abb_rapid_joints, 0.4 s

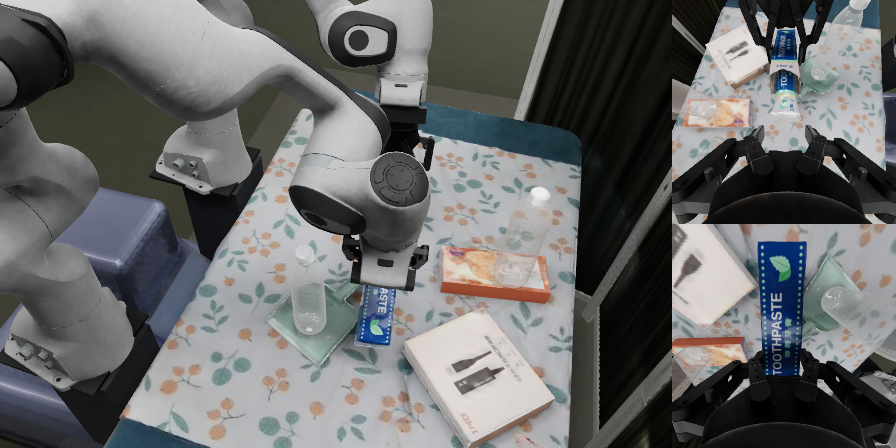R joints -5 8 27 -134 28 140 34, 460 -12 141, -10 35 -93, -98 -19 4, 51. L joints -20 -11 15 -152 -39 144 59, 430 150 173, 10 -42 -90, -98 -21 -1, 65. Camera 584 -611 903, -22 64 -74, 94 33 0
T_ROB_R: MoveAbsJ [-5.5,8.5,26.7,-134.1,27.7,139.9,33.7], vmax, fine, tool0;
T_ROB_R: g_MoveTo 51.4;
T_ROB_L: MoveAbsJ [-20.2,-10.8,14.8,-152.1,-38.6,143.6,58.6], vmax, fine, tool0;
T_ROB_L: g_MoveTo 64.9;

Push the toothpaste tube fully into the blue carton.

T_ROB_R: g_MoveTo 51.0;
T_ROB_L: MoveAbsJ [-19.5,-11.1,15.3,-152.0,-37.0,142.3,59.3], vmax, fine, tool0;
T_ROB_L: g_MoveTo 15.8;
